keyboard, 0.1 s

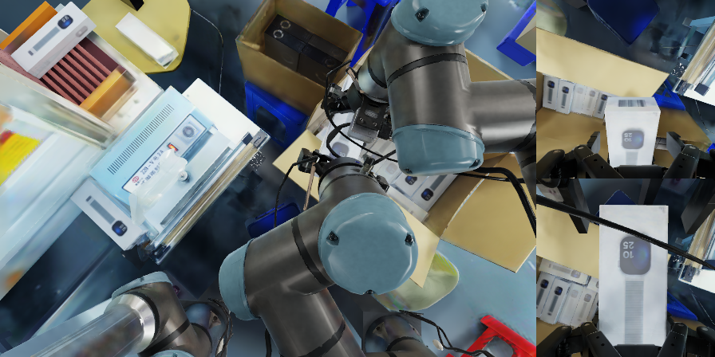R 163 532 198, 0 100 0, -93 0 36, 77. L 124 489 98, 15 90 41, -93 0 36, 88. Camera 780, -2 99 14, 100 2 0

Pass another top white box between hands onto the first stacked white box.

R> x16 L> d1 f2 w2
